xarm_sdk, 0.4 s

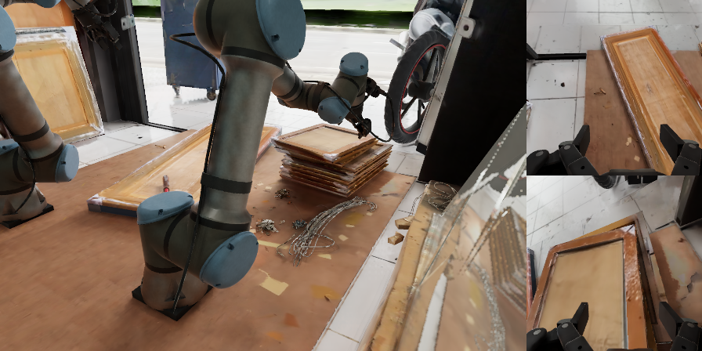R 710 -495 228, 62 14 -77, -21 -91 -34, 87. L 472 376 472, 52 -8 -85, -5 -100 6, 87. Camera -442 -845 575, 78 47 -41, 52 -85 0
right.set_servo_cartesian([709.8, -495.1, 228.4, -156.0, -32.6, -26.7])
right.set_gripper_position(846)
left.set_servo_cartesian([471.5, 375.9, 471.6, 176.0, -31.7, -0.9])
left.set_gripper_position(845)

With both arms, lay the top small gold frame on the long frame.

right.set_servo_cartesian([709.9, -495.3, 228.4, -155.8, -32.6, -26.7])
left.set_servo_cartesian([643.4, 273.8, 467.4, 168.2, -32.3, -0.9])
